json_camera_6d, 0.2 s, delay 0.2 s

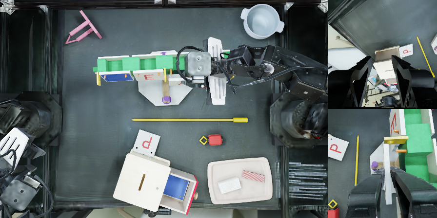R 54 -77 605, -68 6 73, -4 -100 5, 7. L -308 123 567, 23 19 95, 55 -84 3, 32. Camera 862, -1 -4 -100
{"right": {"position": [0.054, -0.077, 0.605], "rotation": [-0.728, 0.000, -0.686, -0.043, -0.998, 0.046], "gripper": 0.007}, "left": {"position": [-0.308, 0.123, 0.567], "rotation": [-0.805, -0.514, 0.296, 0.547, -0.837, 0.032], "gripper": 0.032}}

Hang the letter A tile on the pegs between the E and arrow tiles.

{"right": {"position": [0.049, -0.086, 0.601], "rotation": [-0.722, 0.005, -0.692, -0.050, -0.998, 0.045], "gripper": 0.000}, "left": {"position": [-0.308, 0.124, 0.567], "rotation": [-0.804, -0.517, 0.293, 0.549, -0.835, 0.033], "gripper": 0.032}}
